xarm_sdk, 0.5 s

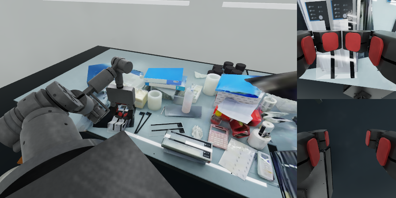R 368 -414 -127, 17 0 -99, 1 -100 0, 106. L 440 729 3, 0 0 -100, 57 -82 0, 0. Base. Head 50 39. Camera 116 47 768, 50 61 -62, 78 -63 0
right.set_servo_cartesian([367.7, -413.7, -127.4, -179.9, -9.9, 0.4])
right.set_gripper_position(850)
left.set_servo_cartesian([440.5, 728.5, 3.5, -179.8, -0.2, 34.8])
left.set_gripper_position(0)
base.move(0.0, 0.0, 0.0)
head.move(50.5, 38.6)

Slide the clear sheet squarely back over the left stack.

right.set_servo_cartesian([367.8, -413.7, -127.4, -179.9, -9.9, 0.4])
left.set_servo_cartesian([440.1, 728.5, 3.3, -179.8, -0.2, 34.7])
head.move(50.4, 38.6)
